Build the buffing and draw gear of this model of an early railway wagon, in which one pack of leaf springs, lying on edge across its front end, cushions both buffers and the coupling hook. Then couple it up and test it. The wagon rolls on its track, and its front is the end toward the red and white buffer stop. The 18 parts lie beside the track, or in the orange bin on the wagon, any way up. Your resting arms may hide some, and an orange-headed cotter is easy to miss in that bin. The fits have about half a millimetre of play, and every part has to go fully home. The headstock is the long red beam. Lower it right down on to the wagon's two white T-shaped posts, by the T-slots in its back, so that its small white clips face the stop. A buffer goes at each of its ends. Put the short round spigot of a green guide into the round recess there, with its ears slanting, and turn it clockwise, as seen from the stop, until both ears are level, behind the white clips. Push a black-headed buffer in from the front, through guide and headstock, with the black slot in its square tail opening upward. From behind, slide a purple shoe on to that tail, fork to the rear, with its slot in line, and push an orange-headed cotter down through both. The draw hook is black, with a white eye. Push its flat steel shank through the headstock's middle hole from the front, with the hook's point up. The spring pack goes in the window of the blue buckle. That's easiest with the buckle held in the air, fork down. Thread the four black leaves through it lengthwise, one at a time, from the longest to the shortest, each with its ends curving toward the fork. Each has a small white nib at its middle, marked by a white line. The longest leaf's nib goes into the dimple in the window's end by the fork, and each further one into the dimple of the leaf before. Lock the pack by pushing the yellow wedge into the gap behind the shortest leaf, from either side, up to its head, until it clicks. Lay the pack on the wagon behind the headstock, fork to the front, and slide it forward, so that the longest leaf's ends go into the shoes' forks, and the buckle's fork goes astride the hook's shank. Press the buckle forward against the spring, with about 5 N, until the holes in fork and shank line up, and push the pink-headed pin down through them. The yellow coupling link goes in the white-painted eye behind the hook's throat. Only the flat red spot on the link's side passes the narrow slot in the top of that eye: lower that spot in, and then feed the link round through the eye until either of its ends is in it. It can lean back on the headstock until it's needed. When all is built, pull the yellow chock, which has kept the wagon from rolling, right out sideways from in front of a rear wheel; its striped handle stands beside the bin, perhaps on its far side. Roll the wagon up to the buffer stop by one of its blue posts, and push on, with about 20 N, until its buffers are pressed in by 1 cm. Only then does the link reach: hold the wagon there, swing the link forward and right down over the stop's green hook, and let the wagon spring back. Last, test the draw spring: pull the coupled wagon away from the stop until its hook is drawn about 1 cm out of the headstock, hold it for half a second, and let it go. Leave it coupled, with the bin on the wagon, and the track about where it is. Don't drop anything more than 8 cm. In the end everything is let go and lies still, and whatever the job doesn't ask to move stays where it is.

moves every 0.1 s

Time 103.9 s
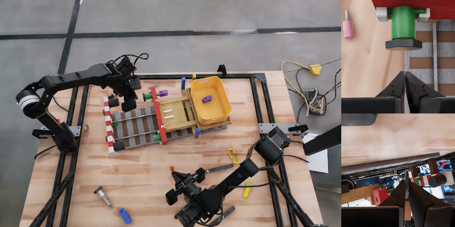C565 R497740293439540569421478443003 L457731377537593508519501402000

hold
hold
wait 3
L506494494499503499500
L518481478497511498500
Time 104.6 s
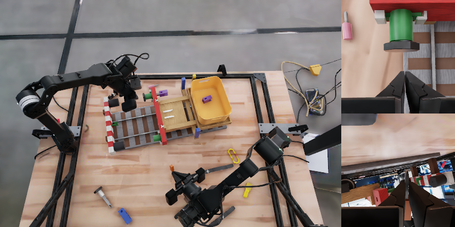C565 R497740293439540569421478443003 L459730375538592506516500401000

L530464458495521497500
L532456445494527496500
L525458446494525496500
L514471461496517497500
